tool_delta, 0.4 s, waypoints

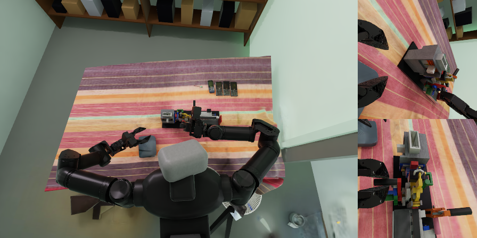R 13 1147 311, -31 89 34, 94 34 -2, 15. L -241 1201 274, 70 49 52, 60 -1 -80, 57. Camera 1286, -1 96 30, 100 2 0

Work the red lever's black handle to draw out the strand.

R504521490500500500485 L500500500500500500501
